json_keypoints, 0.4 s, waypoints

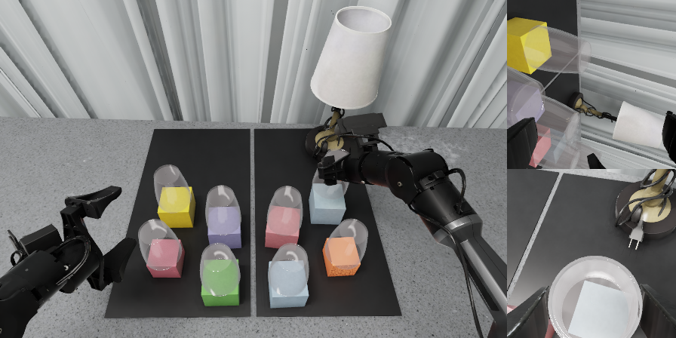R 413 -166 182, 64 25 -73, 28 -96 -7, 65. L 243 223 240, 89 -31 -33, 37 6 93, 99. Camera -22 4 699, 63 1 -77, 1 -100 0
{"right": {"points": [336.0, -195.2, 269.3, 401.0, -124.9, 185.3, 425.3, -206.2, 179.2]}, "left": {"points": [136.7, 260.4, 279.9, 265.4, 226.3, 295.4, 221.5, 219.4, 184.6]}}

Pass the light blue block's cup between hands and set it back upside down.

{"right": {"points": [331.1, -194.9, 253.7, 398.4, -129.7, 168.7, 423.7, -205.8, 168.1]}, "left": {"points": [141.7, 259.7, 278.7, 270.8, 225.7, 290.6, 224.0, 219.9, 180.7]}}
